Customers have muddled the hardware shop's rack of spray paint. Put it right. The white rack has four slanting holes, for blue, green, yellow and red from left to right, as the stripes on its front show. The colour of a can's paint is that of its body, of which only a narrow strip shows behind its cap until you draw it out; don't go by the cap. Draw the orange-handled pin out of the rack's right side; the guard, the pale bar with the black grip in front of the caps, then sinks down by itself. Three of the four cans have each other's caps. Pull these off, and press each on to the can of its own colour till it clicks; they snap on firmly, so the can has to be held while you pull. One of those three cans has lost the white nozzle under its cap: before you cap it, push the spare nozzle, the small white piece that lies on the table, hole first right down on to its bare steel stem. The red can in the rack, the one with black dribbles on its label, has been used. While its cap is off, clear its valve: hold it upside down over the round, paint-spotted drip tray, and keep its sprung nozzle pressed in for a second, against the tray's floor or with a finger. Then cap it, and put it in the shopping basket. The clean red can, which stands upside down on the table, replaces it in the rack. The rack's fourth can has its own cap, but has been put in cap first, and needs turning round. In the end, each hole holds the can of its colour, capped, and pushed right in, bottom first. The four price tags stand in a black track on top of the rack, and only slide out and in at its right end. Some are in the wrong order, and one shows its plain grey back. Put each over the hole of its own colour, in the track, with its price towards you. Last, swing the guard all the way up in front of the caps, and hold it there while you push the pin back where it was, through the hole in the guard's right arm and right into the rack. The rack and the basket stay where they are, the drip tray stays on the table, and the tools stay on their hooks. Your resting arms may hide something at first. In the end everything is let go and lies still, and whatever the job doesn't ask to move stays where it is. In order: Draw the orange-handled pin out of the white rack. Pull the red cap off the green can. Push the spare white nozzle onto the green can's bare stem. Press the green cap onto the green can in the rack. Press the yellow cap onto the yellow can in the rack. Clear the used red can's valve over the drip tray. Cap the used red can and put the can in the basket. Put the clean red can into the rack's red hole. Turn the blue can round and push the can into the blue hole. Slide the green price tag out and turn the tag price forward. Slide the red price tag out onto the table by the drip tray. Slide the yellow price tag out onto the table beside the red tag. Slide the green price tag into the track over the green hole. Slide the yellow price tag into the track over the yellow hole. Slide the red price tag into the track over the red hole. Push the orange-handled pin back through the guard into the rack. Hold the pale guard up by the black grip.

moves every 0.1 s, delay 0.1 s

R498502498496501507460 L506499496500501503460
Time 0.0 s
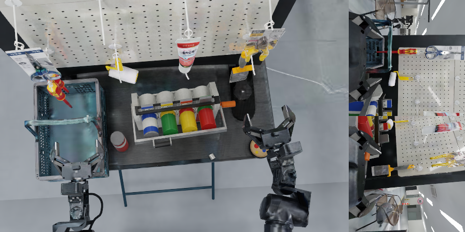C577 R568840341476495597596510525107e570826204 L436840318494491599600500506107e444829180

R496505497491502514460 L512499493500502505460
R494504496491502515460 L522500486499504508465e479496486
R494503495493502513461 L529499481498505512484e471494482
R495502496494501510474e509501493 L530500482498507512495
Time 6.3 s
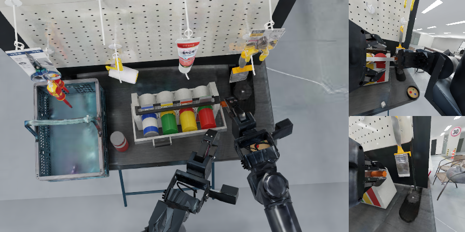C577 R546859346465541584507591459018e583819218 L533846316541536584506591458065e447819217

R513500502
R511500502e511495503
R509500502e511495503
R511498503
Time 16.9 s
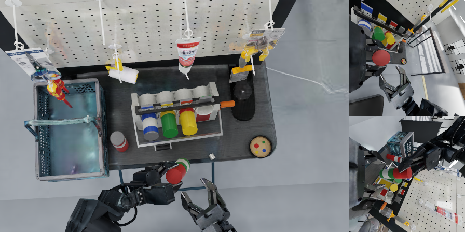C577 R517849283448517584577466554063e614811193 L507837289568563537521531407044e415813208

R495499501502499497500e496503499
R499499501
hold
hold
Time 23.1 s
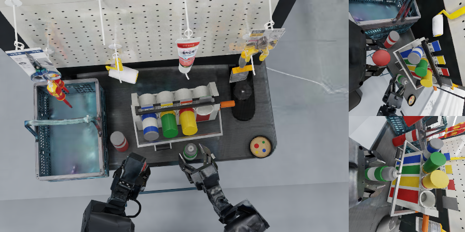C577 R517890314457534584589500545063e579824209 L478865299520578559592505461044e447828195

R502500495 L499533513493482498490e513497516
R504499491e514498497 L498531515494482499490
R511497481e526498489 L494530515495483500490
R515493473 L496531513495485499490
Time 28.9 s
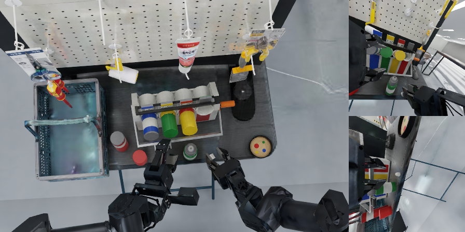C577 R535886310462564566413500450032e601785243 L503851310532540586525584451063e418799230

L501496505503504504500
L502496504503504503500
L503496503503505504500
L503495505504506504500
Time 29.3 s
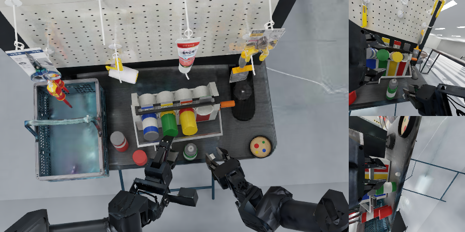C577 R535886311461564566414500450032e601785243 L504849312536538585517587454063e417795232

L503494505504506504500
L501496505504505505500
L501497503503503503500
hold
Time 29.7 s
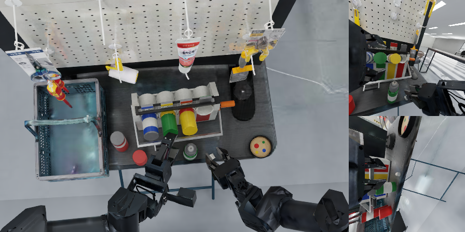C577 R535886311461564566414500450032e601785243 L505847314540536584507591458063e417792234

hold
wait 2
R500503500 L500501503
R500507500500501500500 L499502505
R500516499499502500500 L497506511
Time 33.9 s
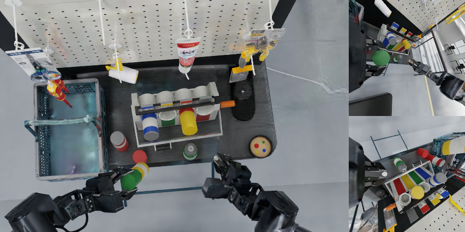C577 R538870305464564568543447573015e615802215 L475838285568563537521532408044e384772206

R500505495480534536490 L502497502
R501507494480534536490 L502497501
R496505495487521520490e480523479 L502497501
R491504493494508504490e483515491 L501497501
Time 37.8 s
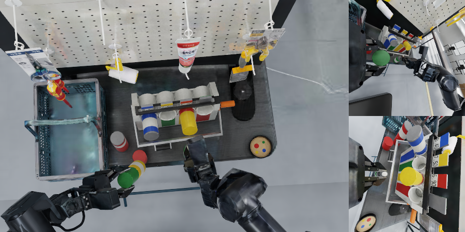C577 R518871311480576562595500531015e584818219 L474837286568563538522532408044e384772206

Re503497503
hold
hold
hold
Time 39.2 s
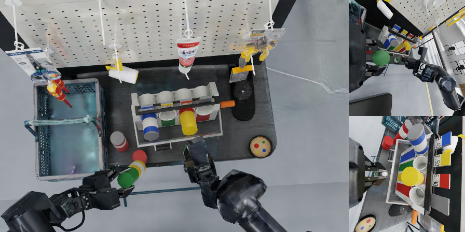C577 R518872311480576562595501531015e585818219 L474837286568563538522532408044e384772206

R500502499499500500520
R500501500500500500516
R499500500500500500505
hold
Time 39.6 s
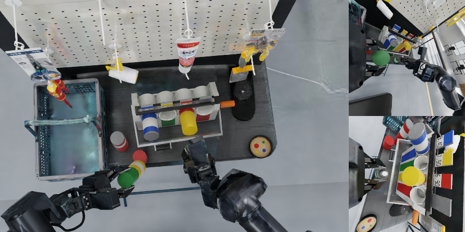C577 R519873311480576561595500530033e585817220 L474837286568563538522532408044e384772206

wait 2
R500494497
R502488494
R503479489503499500500
R506474485505498500500
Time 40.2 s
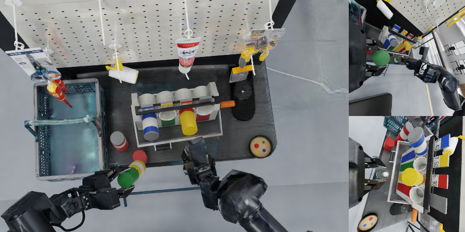C577 R519869309480576562595500531033e586817218 L474837286568563538522532408044e384772206

R508478479509494500530e532497482
R511482478514492499530e540494476
R514488473515491498520
R513489471515490498506
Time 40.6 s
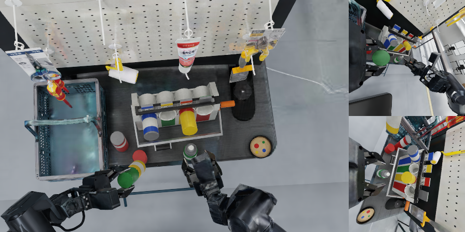C577 R521859303474565572592494538060e598816211 L474837286568563538522532408044e384772206

R513489471515490498500 L511500501
R512489471515490498500 L522500501
R509490472515491498500 L529499501
R506492473514491498500 L528499502
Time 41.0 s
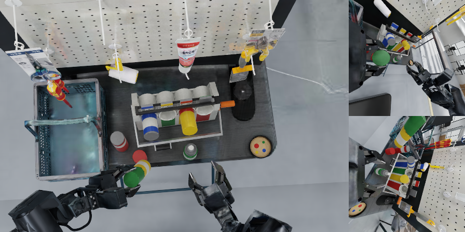C577 R525852294465546582586483547063e612811201 L480838287567564538522532408044e386773209

R496496477514490498500 L527499502
R488498481515490498500 L527498501
R481502485514491499500 L528499501
R477504488513492499500 L528499502
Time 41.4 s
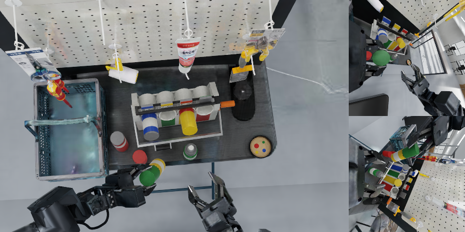C577 R522848286454527585579469553063e617808196 L490838287567564538522532408044e390777216

R484504493506495500500 L517499501
R491502497502497500500 L513499502
R494499499503498500500 L514500503
R493500498503498500500e495505497 L517499501
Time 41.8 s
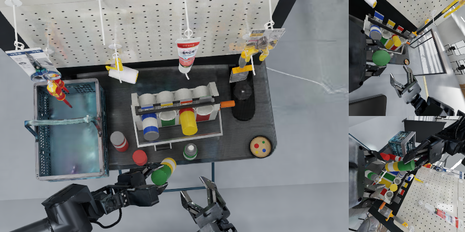C577 R517849284449519584575463554063e615810196 L498837288568563538522532408044e394779220

R495500498 L510499501
L507500501e505507502
L507500502e505507502
L509501500
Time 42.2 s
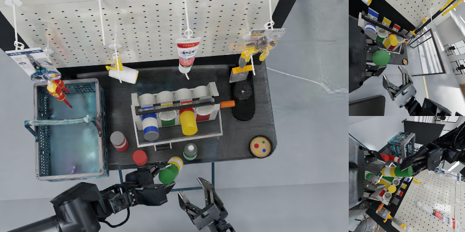C577 R515849283448517583575462555063e614811195 L502837288568563538522532408044e397781223

L508501500
L507501501
L507501501
L506501501
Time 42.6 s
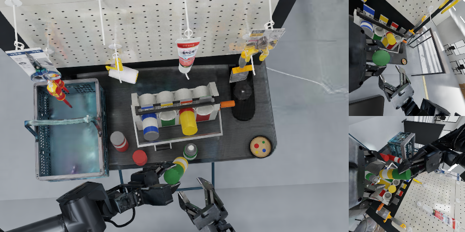C577 R515849283448517583575462555063e614811195 L506837288568563537521532408044e399783225

L503500501
hold
hold
hold
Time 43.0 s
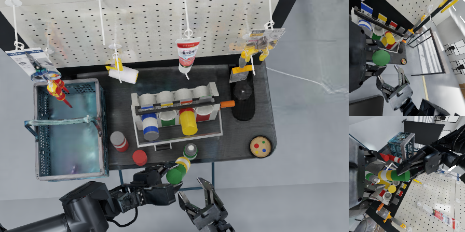C577 R515849283448517583575462555063e613811195 L507837289568563537521532408044e400783226

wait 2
R499501503
R497501506
R494502515501500500500
R491502522
R489501525502500500500
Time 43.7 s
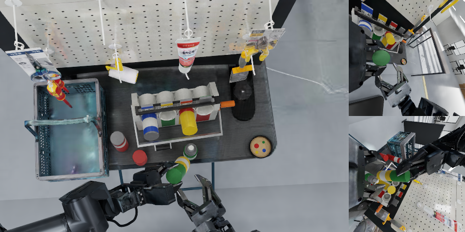C577 R513850286447517583574462555063e611813197 L507837289568563538522532408044e400783226

R488500526
R490500521
R491500516
R496501509501500500460
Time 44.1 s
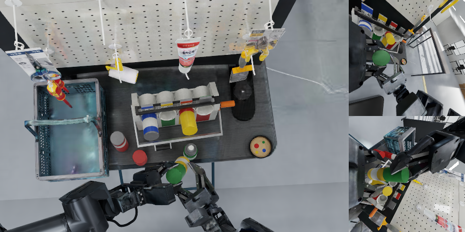C577 R509850295447516583574461555063e606815201 L507837289568563538522532408044e400783226

R499500504501500500460
R500501501500500500460
R500501501500500500460
R500501501500500500460
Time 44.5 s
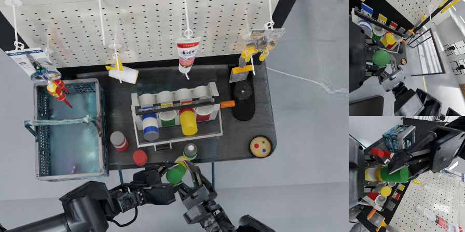C577 R508850296447515583574461554044e604816202 L507837289568563538522532408044e400783226

R500501500500500500460
R501501500 L499496498
R501501500 L498492496
R501501501 L498488495
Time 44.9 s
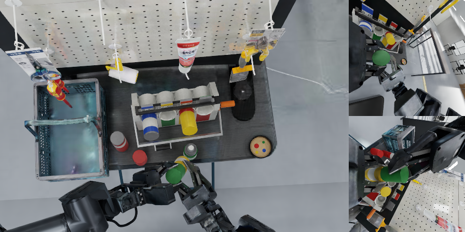C577 R508850296446514583574461555044e604816202 L506837289567564538522532408044e400783225

R503503502 L499487494
R505506503 L499483493
R508509503499502498490 L500479491
R511512504498502497490 L501477490
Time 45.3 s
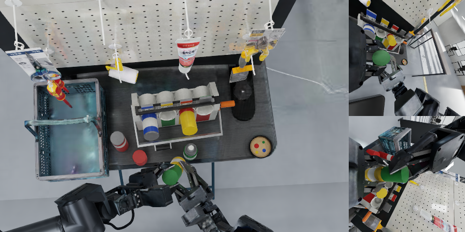C577 R506848295445513583574462555044e604816203 L504832287567564538522532408044e398781224

R505504502 L498483492
R501499501 L495489495
R501498502 L497491496
R501498502 L497493497
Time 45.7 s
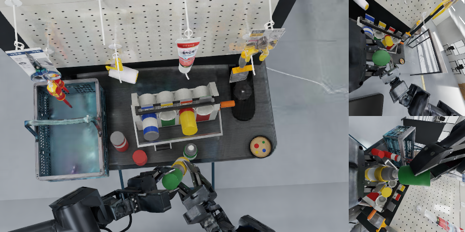C577 R508851296447516583574461555044e604816202 L504825284568563537521532408044e396778224

R501498502 L497495497
R501498502 L497495498
R501498502 L498495497
L498494497
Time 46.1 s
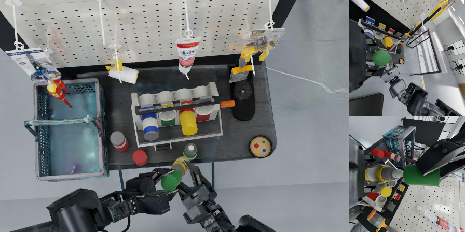C577 R508851296447516583574461555044e604816202 L504822283568563537521532408044e395777223

L498497498
L498499500
hold
hold
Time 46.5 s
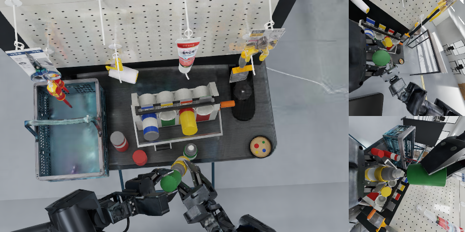C577 R508850296447515583574461555044e605816202 L503821282568563538522532408044e394776223

L499502499
L499502499
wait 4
R506501498499501501490
R512502496498501502490
R523505491495501503490 L500504501499499500490
R531507487492501505490 L500508503498497500490
R528507489494501503490 L500508503498497500490
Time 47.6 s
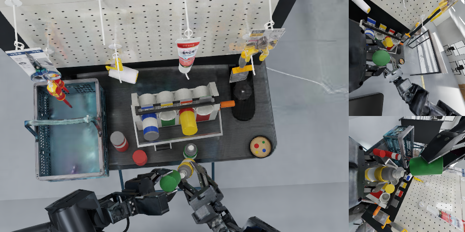C577 R514851295447517583577468555044e608814200 L503822283567563538523531408044e395777223

R529508490494501503490 L501512505496494500490
R532508490492500505490 L501518508494491501490
R534510491493501504490 L503519508494491501490
R535511492493501504490 L503520509494491501490
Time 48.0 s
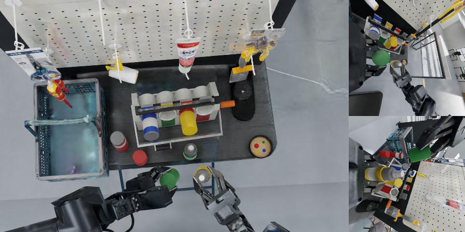C577 R526853292447521582579478557044e617809195 L503828285562567540532526409044e398780225

R535513493492501504490 L502523509494490501490
R536513496492501503490 L502522509494490501490
R535513495492501504490 L503524509493489500490
R537513496492501504490e511489488 L503525511493487500490
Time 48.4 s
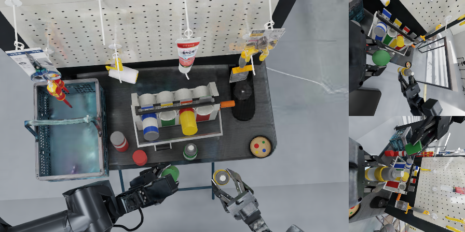C577 R539856290446525580581491558044e623803192 L503838288555572543545518413044e403785228

R530512496494501503490e508492490 L502521508494490501490
R521510496496502502490 L505521509493490501490
R515509495496500501490 L505523513492487501490
R510505497 L505516508494491500490e520517503
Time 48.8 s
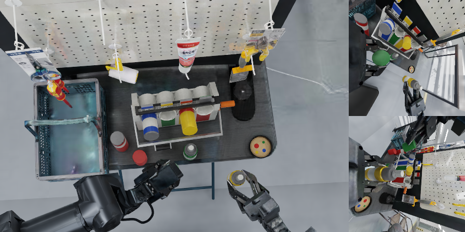C577 R550859289445529579582499557044e626799189 L503847292546577544559511420044e410791230

R505503499 L506512507494491500490e520515502
R501502499 L506513510494489501490
R500502499 L507513509494491500490
L505507505497495500490
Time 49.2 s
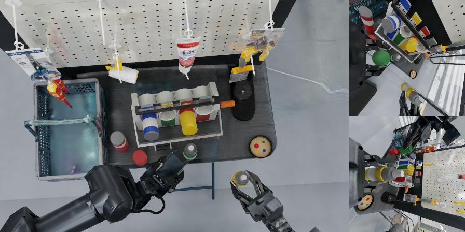C577 R552860289445529578582500557044e627798189 L505853296538581543570505429044e419797232

L504505505497495500490
L505505504497495500490
L504505505497495500490
L504506504497495500490
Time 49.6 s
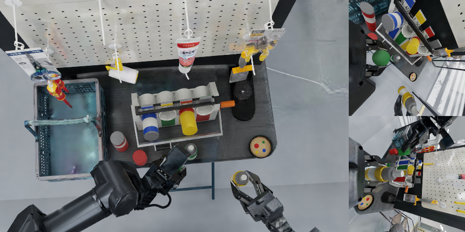C577 R552860289445529578582500557044e627798189 L506856297535584542575503434044e423799233

L504505505497495500490
L504505504497496500490
L503504504498497500490
L502502502
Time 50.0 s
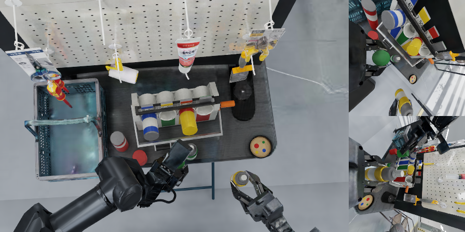C577 R552860289445530578582500557044e627799189 L507859299531586541579501438044e427800234

L502500501
L501499501
L501499501
L501499501
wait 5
L503499504
L506500507
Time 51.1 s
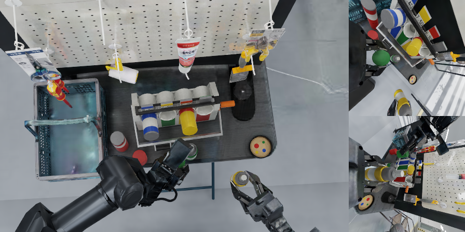C577 R552860289445530578582500557044e627799189 L508859299531586541579500439044e429800235

L513500516
L518500522
L520501524
L519503524
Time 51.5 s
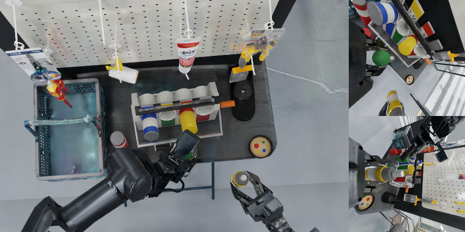C577 R552860289445530578582500557044e627799189 L513859306532586541579499439044e435798238

L511511515
L505516507
L500518501
L501516499
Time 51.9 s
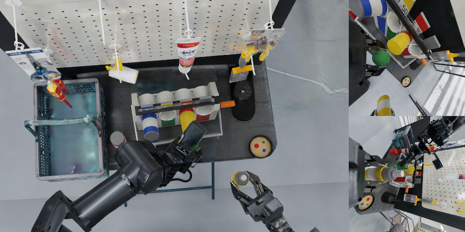C577 R552860289445530578582500557044e627799189 L517863312532585541579500439044e441797241

L500513499
L500512498
L500511499
L500512499
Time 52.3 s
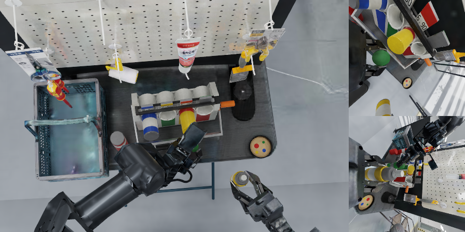C577 R552860289445530578582500557044e627799189 L518868312532586541580500439044e443798241

L499514499
L499517498e501500501
L498518496e501500500
L496517496
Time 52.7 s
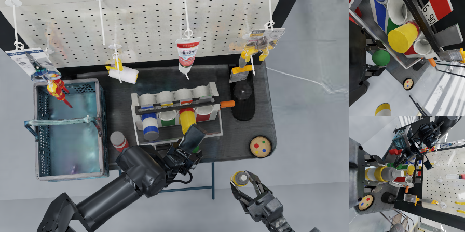C577 R552860289445530578582500557044e627799189 L518873312532585541580499439044e443798240

L496512497
L497507497
L498496498
L500485499
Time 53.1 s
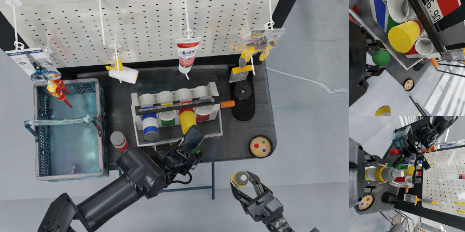C577 R552860289445530578582500557044e627799189 L518875312532585541580500439044e443798240

L501468496
L501454496
L499457494505502501490
L498465494508504503490
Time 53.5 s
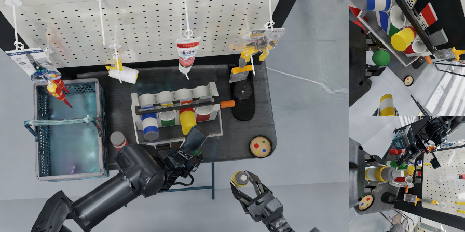C577 R552860289445530578582500557044e627799189 L518863308530586541579501439044e440796241

L495478490510507505490
L493484490513509507490
L491489488514510509490
L493490487514510509490
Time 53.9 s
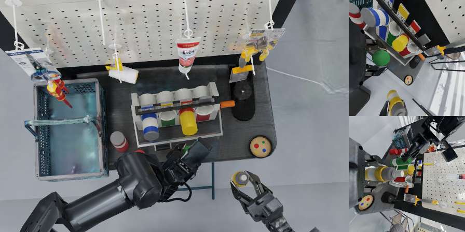C577 R552860289445530578582500557044e627799189 L516854305528581551572518433044e434796240

L492489488515510508490
L492489488515511508490
L491490488514510509490
L492489488514510509490
